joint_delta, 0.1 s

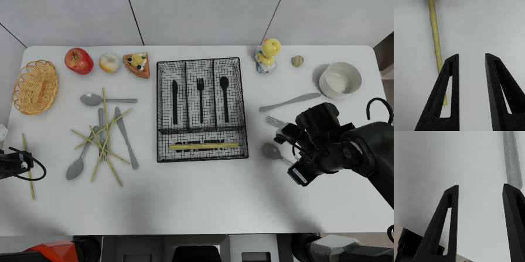R joints 19 96 -78 71 0 -21, 220 -266 97, 0 0 -100, 63 -78 0, 26. L joints 27 97 -70 55 -1 11, 236 452 60, 9 4 -100, 27 -96 -2, 15. Camera 147 1 699, 27 -1 -96, -2 -100 1

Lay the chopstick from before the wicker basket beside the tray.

R500500500500500500501 L523551446531500508499
